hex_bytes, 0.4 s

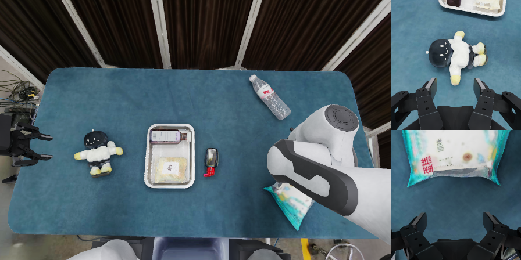R 311 753 194, 0 100 0, -72 0 -69, 85. L -480 709 210, 52 85 12, 22 0 -97, 56. Camera 868, 1 93 36, 100 -1 0

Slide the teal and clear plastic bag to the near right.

7EB805754800800800001800800800800800800583
